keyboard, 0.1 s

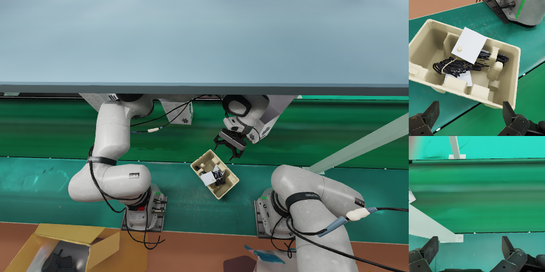R 690 494 203, 5 86 51, 100 -2 -7, 89. L 65 770 300, -43 81 -40, -81 -15 57, 89. Camera 901, -3 88 47, 100 4 0

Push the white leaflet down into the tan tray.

L> a3 r4 s13 e4 l1
